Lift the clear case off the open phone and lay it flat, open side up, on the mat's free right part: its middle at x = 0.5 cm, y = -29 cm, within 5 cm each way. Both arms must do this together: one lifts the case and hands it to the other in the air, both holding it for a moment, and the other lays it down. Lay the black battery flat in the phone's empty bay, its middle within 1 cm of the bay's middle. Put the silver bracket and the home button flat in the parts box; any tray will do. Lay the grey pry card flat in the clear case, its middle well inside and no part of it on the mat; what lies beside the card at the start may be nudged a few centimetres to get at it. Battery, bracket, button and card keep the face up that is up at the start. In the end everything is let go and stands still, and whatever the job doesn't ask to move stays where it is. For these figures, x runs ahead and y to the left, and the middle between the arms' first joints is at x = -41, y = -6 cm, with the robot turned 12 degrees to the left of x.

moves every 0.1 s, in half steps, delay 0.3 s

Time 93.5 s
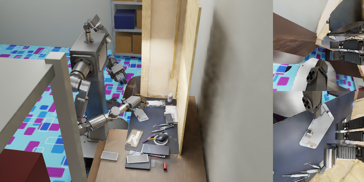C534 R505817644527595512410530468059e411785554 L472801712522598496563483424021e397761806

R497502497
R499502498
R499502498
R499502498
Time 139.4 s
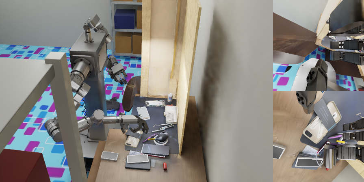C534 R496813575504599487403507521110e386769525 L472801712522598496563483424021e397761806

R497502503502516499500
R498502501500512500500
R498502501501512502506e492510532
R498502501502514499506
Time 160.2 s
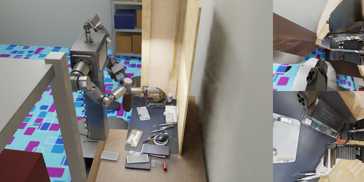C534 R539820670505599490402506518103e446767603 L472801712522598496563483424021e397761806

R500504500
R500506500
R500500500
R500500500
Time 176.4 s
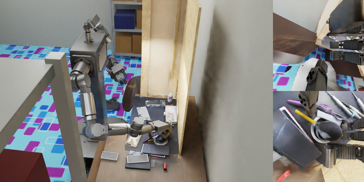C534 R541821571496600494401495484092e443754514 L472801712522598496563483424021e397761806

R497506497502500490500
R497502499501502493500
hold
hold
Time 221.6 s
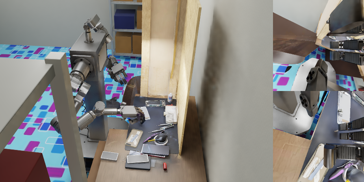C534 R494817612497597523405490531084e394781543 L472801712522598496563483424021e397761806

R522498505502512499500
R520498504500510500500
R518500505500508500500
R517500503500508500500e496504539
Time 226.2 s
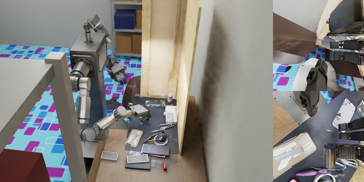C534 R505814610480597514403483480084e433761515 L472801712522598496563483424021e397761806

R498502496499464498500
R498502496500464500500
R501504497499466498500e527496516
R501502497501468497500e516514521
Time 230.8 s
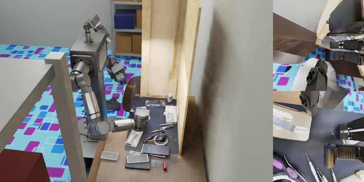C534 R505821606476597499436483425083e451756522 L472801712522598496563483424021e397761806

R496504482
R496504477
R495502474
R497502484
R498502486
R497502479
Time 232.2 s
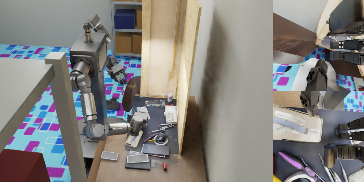C534 R503821598477597501432485429084e445756517 L472801712522598496563483424021e397761806

R491504500498512501500
R492502501498514501500
R492502501501516502500
R496502502501508502500
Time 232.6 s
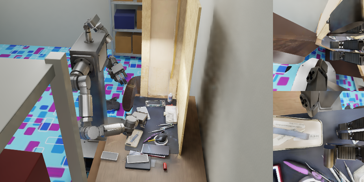C534 R500821598478597505422485440085e437756512 L472801712522598496563483424021e397761806

R496502500500506500500
R496502500500510500500
R496502502498512501500
R496500502498510501500
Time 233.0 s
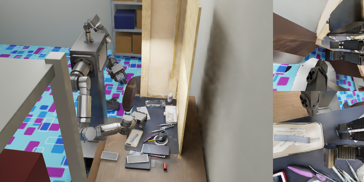C534 R499821599477597507417485446085e433756511 L472801712522598496563483424021e397761806

hold
R497502499500506500500
R496502502500508500500
R496502502500508500500
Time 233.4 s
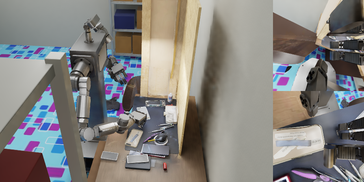C534 R498821600477597508414484452085e431756510 L472801712522598496563483424021e397761806

R496502502500508500500
R496502502500510500500
R497502499500506500500
R496502500500506500500
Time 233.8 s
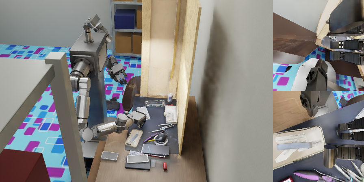C534 R498821600478597510411484457085e429757509 L472801712522598496563483424021e397761806

R496500502498508501500
R496500502498508501500
R498502501500508500500
hold
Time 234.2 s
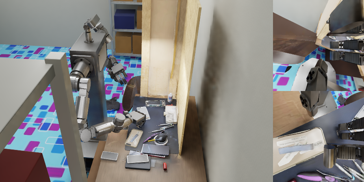C534 R497821600479597511409484462085e426757509 L472801712522598496563483424021e397761806

hold
hold
hold
hold
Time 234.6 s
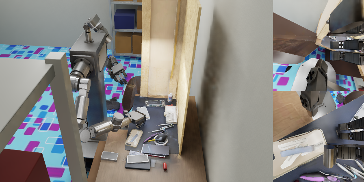C534 R496821601479597512407484466084e425758509 L472801712522598496563483424021e397761806

R500500500
hold
hold
hold
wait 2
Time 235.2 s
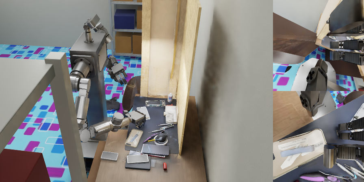C534 R496821601479597512407484466084e425758509 L472801712522598496563483424021e397761806

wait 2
R496500502500508500500
R494500505500516500500
R491504509500520500500
R489508509500520500500
R486506508501520502500
R487502510501522502500
R489502509501522502500
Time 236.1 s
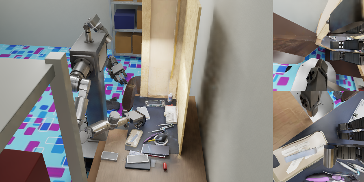C534 R495821602481597514404485477084e420761511 L472801712522598496563483424021e397761806

R491500510501522502500
R491502510501522502500
R491502510500522500500
R491502510500522500500
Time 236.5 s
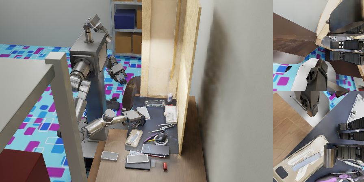C534 R493821604483597517401484493085e413766516 L472801712522598496563483424021e397761806

R491502510501522502500
R494502511501522502500
R497502512500522500500
R497502512500522500500
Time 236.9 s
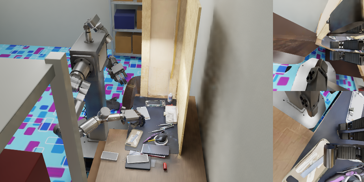C534 R492821606486597519401485508085e405772523 L472801712522598496563483424021e397761806

R495502513501522502500e465520559
R494502511501520502500e466516561
R498502510500520500500
R497502512500522500500
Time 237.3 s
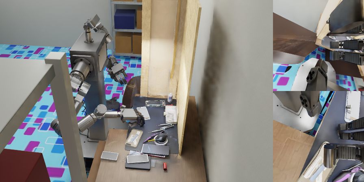C534 R491821608490597522405484526085e395779537 L472801712522598496563483424021e397761806

R499500512501520502500
R499500507501512502500
R499502507500512500500e476500550
R498502510500516500500
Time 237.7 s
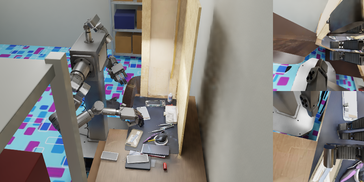C534 R491821610493597523409484538085e388781550 L472801712522598496563483424021e397761806

R499502507501514502500
R497502503501508502500
R494502505500506500500
R494502505500506500500e475490542
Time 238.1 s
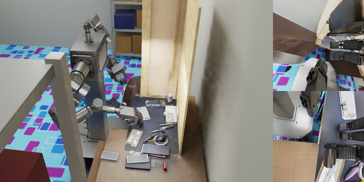C534 R491821612496597524414484549084e383781563 L472801712522598496563483424021e397761806

R494502505501506502500e475488542
R495500504
R496500502
R494502501
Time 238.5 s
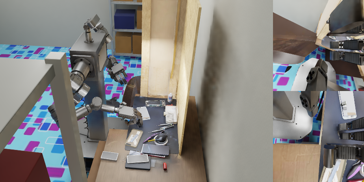C534 R490821613497597524416484552085e380780568 L472801712522598496563483424021e397761806

R494502501e487492515
R494502501e486492517
R494502501
R494500501
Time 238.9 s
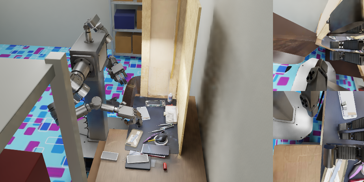C534 R489821613497597524417484554085e378779571 L472801712522598496563483424021e397761806

R495500502
R494502501
R496502500
R496502502e488492516
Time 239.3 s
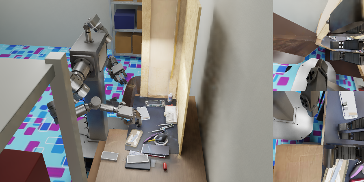C534 R488821613496597525417483554084e376778573 L472801712522598496563483424021e397761806

R496502502e488492518
hold
hold
hold
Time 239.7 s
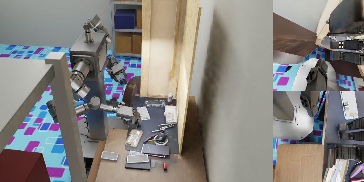C534 R487821613496597524417484554085e374777574 L472801712522598496563483424021e397761806

hold
R500500500
hold
hold
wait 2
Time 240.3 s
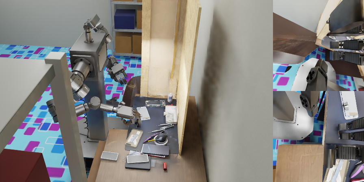C534 R487821613496597525417483554085e374777575 L472801712522598496563483424021e397761806

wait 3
R491502504500498500500
R485502505500494500500
R486502504
R487502506500496500500
R486502504
R486502504501496502500
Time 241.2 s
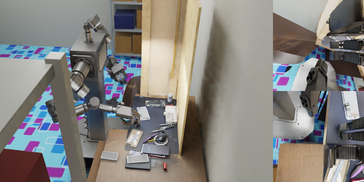C534 R486821613496597524416484552085e373776574 L472801712522598496563483424021e397761806

R487502506
R491502504e488492508
R492500501500494500500e492494497
R490500502500492500500
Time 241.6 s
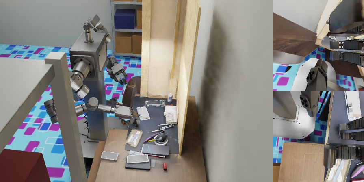C534 R483821613496597523415484550085e371776572 L472801712522598496563483424021e397761806

R491502500500492500500
R495500498
R495500498501496502500
R495504498501494502500
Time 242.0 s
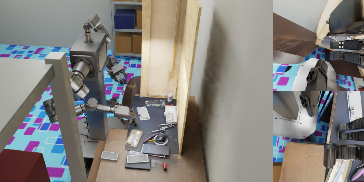C534 R481821614494597523413484546084e370775571 L472801712522598496563483424021e397761806

R494504501502492499500
R495502498502492499500
R496500500
R496500500501496502500
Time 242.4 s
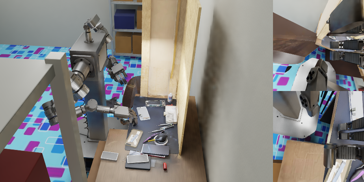C534 R481821614493597523411484543084e370775567 L472801712522598496563483424021e397761806

R496502500
R496502500500496500500e501500487
R495500498500494500500
R495500498500494500500
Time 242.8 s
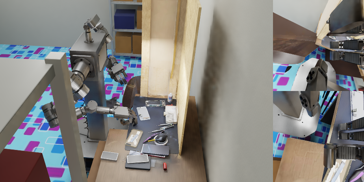C534 R480821613493597523409484539084e371776562 L472801712522598496563483424021e397761806

hold
R496500500501496502500
R496500500
R496502500500494500500
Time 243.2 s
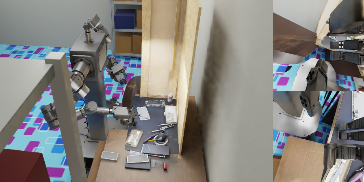C534 R479821613492597522408484536084e372776558 L472801712522598496563483424021e397761806

R495502498500494500500
hold
hold
hold
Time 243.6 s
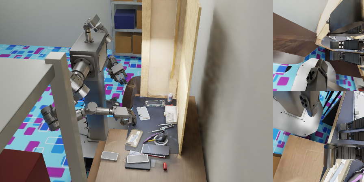C534 R478821613491597521407484533084e373776555 L472801712522598496563483424021e397761806

hold
hold
R500500500
hold
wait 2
